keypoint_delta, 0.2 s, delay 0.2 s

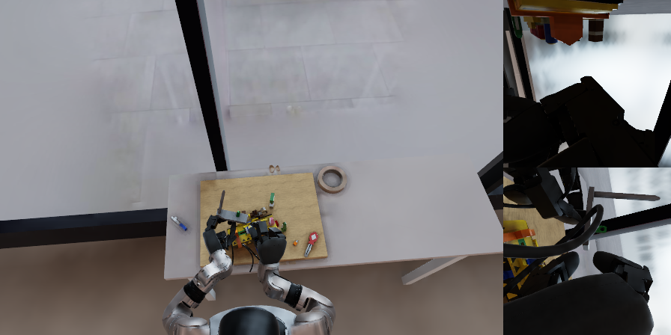R -18 989 352, -51 23 83, 13 -93 34, 17, tips -11 64 125, -11 89 123, -47 34 57. L -89 1008 376, 66 -14 74, -75 2 66, 15, tips 23 67 119, 27 89 124, 51 33 44. Camera 1173, -2 87 49, 100 2 0

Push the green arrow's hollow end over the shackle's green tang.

R509456516534574469520569494i500500500 L472474522557557447526555461i500500500
